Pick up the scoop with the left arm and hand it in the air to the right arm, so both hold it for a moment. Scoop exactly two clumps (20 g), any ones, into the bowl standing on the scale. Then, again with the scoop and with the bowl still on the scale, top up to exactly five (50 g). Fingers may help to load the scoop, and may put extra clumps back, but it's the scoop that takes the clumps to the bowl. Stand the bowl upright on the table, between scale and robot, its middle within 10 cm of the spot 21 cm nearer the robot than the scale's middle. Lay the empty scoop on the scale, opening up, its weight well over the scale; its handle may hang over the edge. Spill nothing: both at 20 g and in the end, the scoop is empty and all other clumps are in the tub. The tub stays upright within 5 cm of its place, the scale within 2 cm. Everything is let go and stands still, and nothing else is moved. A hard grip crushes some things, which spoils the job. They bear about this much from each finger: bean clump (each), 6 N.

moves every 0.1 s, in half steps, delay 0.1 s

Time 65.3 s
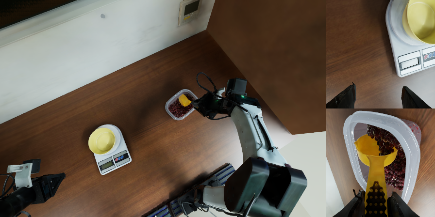C572 R534656305444576533550562440019 L402645233516591539596476517049

R507518470518514441490
R507520470517514443490
R511520472517516443490
R512520473518516444490
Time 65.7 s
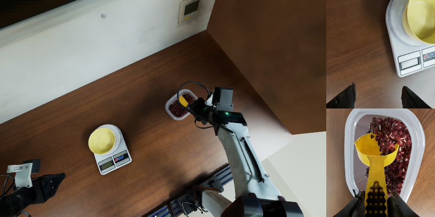C572 R529656302464582545564557449019 L402645233516591539596476517049

R514518474517516446490
R513506475515516451490
R514496478513516459490
R509486480515514463490
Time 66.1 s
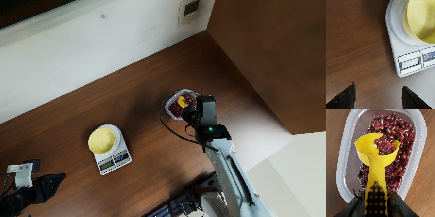C572 R526658298483582554576546454019 L402645233516591539596476517049

R500476482520510467490
R494478481526506464490
R492484477530504461490
R494494474530502457490
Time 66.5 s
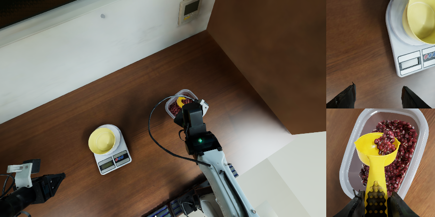C572 R521655295494577563582539459019 L402645233516591539596476517049

R500498475531502455490
R511496483523506465490
R516496483521504464490
R514492487522504467490
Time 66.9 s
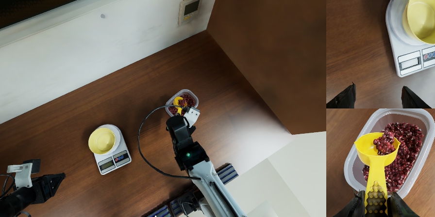C572 R517655292504568573589531467019 L402645233516591539596476517049

R508494484522500467490
R516494488517504473490
R516494488517502473490
R510492490519502472490
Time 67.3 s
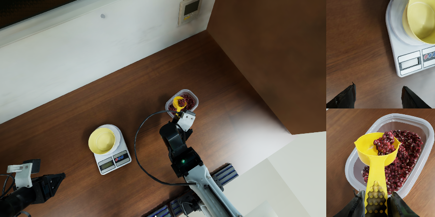C572 R515656291509560580593523472019 L402645233516591539596476517049

R508496486520500470490
R512500486516500470490
R516504486511502470490
R519506490508504477490
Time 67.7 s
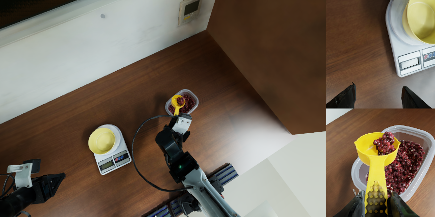C572 R514654290511551586595519477019 L402645233516591539596476517049

R518506492503506481490
R517506493501506485490
R514506494501504489490
R513504493500504491490
